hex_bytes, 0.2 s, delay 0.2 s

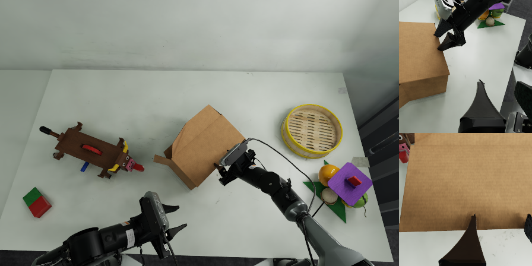R 70 789 271, -53 65 55, 72 0 69, 60. L -65 660 72, 72 62 32, 43 -3 -90, 42. Camera 943, -1 91 43, 100 2 0

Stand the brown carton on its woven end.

74C7F87B28008147FE655801807801800800800985
